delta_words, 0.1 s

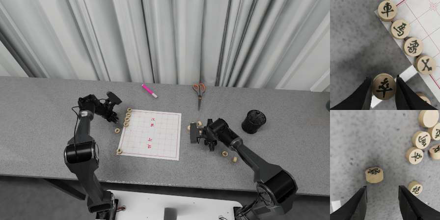R 212 838 411, 8 97 25, 2 -25 97, 36. L -264 856 541, 23 94 25, 72 1 -69, 25. Camera 905, 0 82 57, 100 0 0

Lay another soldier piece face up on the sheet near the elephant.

R left 2 down 17 away 1 tipaway 0 close 1 L right 0 close 7
